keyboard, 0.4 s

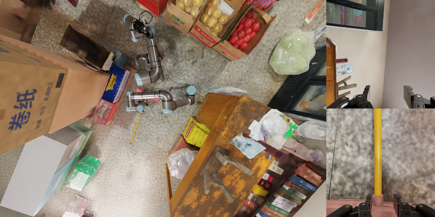R -159 1540 -258, 2 100 3, -94 0 34, 40. L -36 939 335, 59 -59 -55, -48 -81 34, 60. Camera 1644, 6 97 -22, 100 -6 0

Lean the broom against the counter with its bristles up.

R> d2 f16 s3 z8
